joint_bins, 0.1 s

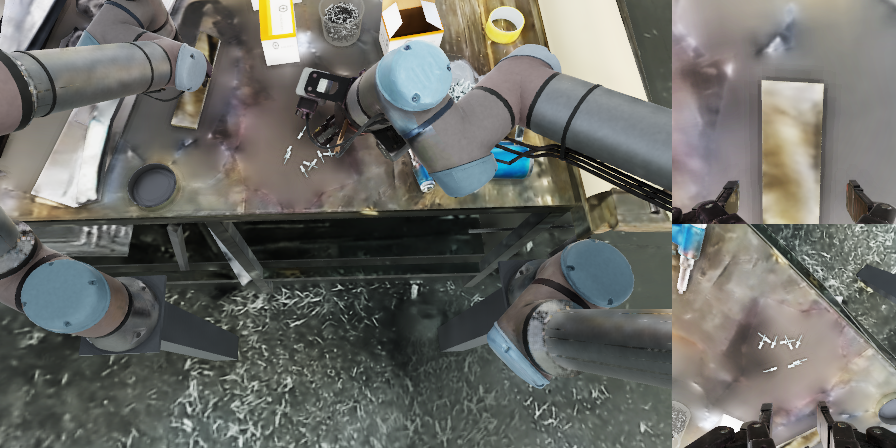R joints 132 -103 123 -139 -90 2, 273 -15 268, 37 32 -87, -66 75 0, 39. L joints 64 -72 114 -136 -89 -15, 546 332 56, 7 -1 -100, 18 98 0, 88. Camera -162 -14 951, 34 0 -94, -4 -100 -2

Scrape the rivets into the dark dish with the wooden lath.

135 141 120 124 128 128 115 128 128 128 128 128 128 255
